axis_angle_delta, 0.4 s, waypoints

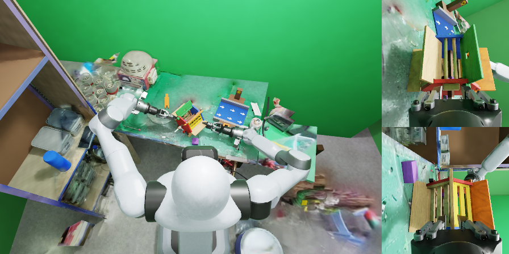R 517 -74 94, 33 94 0, 0 0 100, 24. L 542 102 125, -14 -90 -42, -35 -35 87, 37. Camera -128 30 1247, 48 -2 -88, -2 -100 1

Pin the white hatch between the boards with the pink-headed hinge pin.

right position: -1.4 -4.3 0.1; rotation: -0.14 -0.01 -0.99 0.1; gripper: 2.4
left position: 0.3 3.2 1.3; rotation: 0.38 0.34 0.86 1.0; gripper: 2.3
